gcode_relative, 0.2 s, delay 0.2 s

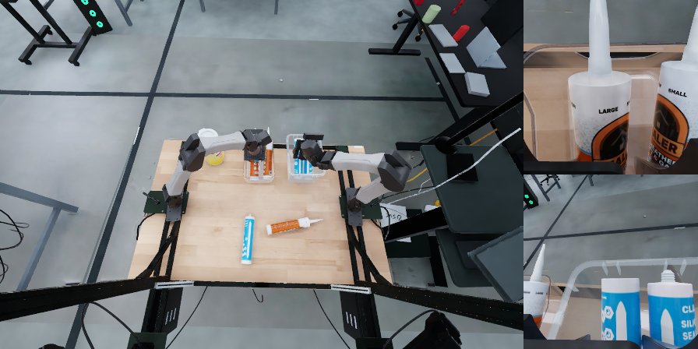R 269 -177 115, 80 24 -54, 15 -97 -20, 58. L 237 53 61, 35 -8 -94, -2 -100 8, 59. Camera -291 23 1052, 41 0 -91, 2 -100 2

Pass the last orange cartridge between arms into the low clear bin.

T1 G91 G1 X-55.0 Y6.9 Z17.9 A-2.9 B2.3 C9.8 S57.7
T2 G91 G1 X-6.4 Y-3.3 Z20.2 A-1.0 B0.1 C-0.4 S58.8
